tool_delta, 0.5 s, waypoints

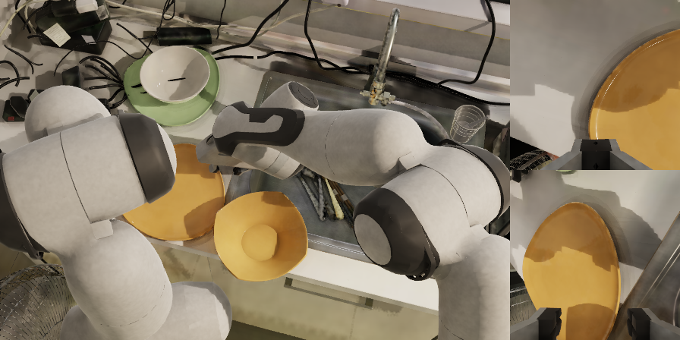R -62 1125 581, -54 83 -13, 81 56 18, 49. L -304 1127 543, -1 100 1, 99 0 13, 0. Camera 1415, 0 89 46, 100 0 0

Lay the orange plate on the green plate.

R504494501504501502501 L496500523500499493500
